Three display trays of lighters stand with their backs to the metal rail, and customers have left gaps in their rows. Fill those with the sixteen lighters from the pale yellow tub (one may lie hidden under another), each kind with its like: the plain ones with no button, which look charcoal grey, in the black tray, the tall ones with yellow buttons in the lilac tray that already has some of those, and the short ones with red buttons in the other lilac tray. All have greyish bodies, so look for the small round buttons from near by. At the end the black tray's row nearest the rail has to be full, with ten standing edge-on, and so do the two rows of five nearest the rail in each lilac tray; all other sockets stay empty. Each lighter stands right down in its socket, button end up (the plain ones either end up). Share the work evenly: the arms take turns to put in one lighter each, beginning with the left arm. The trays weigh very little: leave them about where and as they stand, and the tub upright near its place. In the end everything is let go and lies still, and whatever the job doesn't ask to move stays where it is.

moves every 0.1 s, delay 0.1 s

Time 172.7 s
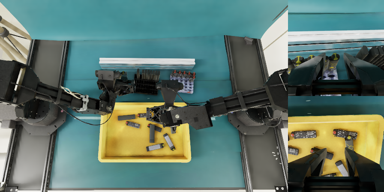C573 R521677285502598520600499497031 L477678334527544586596482479031

R478510488485502501500 L499495491492511492500
R477510486482501501500 L499493488490514490500
R479511489479501502500 L498492485487516489500
R483510492478501502500 L498491484487516489500
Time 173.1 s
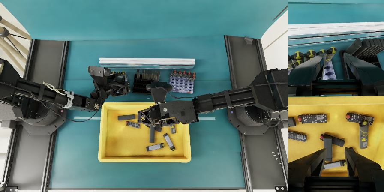C573 R515679280501600503600499498031 L477677331542549576590470470031

R488508496478502502500 L497491481486516489500
R492506498479502502500 L496491479486516490500
R495504500486502501500 L495491477487515491500
R498503502493503500500 L495491478488514493500
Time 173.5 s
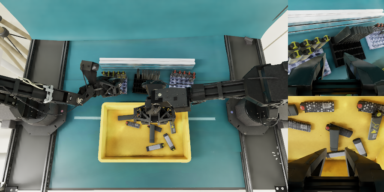C573 R511681279499597478600501498031 L475674323563554555577449461031

R500504500497502499500 L497493481491511495500
R500504501 L497495485493509497500
R500504500 L498496487495508498500
R501505500 L498496489496506498500
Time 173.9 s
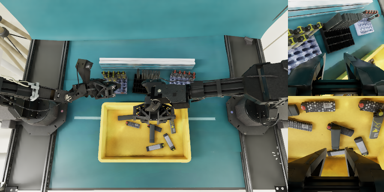C573 R511681278499597476600500497031 L473673318572556541570441459031

R500503501 L498497491496505498500
R500502502 L498497492496505499500
R500501502 L499497492497505499500
L499496491497505499500
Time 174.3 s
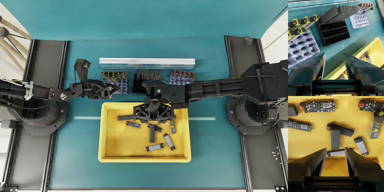C573 R511682278500597475600500497031 L473672315574557535567438459031

L500498493498504499500
L500499497
hold
hold
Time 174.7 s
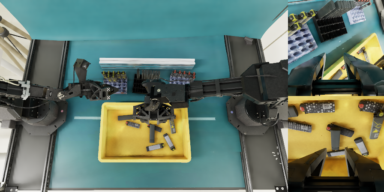C573 R511682279499597475600500497031 L472671313576557531565436458031

hold
hold
R500508500
R500516501499501501500
R500522500
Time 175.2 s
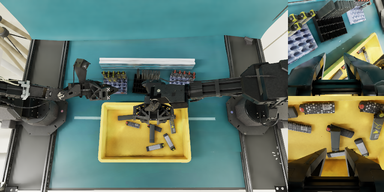C573 R511685279499597475600500497031 L472671313576557531565436458031

R500522501
R500519500
R500515500
R500513500
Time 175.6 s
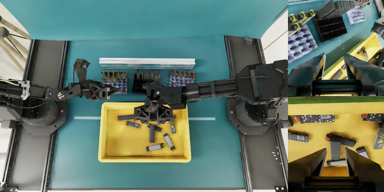C573 R511692279499597474600500496031 L472671313576557531564436458031

R500511500
R500510500
R500508500
R500508500
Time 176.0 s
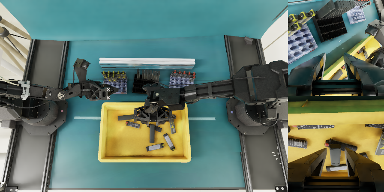C573 R511695279499597474600500496031 L472671313576557531564436458031

R500508500
R500505500
R500502500
hold
